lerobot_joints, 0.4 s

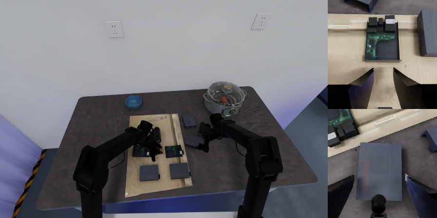R joints 5 111 77 -38 -27 -60, 412 -196 30, 19 47 -86, 93 -37 0, 86. L joints -26 114 82 -36 27 55, 364 29 41, 3 -57 -82, -100 -6 0, 31. Camera -43 28 837, 67 -3 -74, -6 -100 -1
{"right_j1.pos": 5.0, "right_j2.pos": 111.3, "right_j3.pos": 77.2, "right_j4.pos": -38.0, "right_j5.pos": -26.7, "right_j6.pos": -60.1, "right_grip.pos": 95, "left_j1.pos": -25.8, "left_j2.pos": 113.8, "left_j3.pos": 82.0, "left_j4.pos": -35.9, "left_j5.pos": 27.4, "left_j6.pos": 55.2, "left_grip.pos": 34}

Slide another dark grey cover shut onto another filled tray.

{"right_j1.pos": 5.5, "right_j2.pos": 112.2, "right_j3.pos": 76.6, "right_j4.pos": -36.4, "right_j5.pos": -26.0, "right_j6.pos": -59.7, "right_grip.pos": 50, "left_j1.pos": -25.8, "left_j2.pos": 113.8, "left_j3.pos": 82.0, "left_j4.pos": -35.9, "left_j5.pos": 27.4, "left_j6.pos": 55.2, "left_grip.pos": 33}
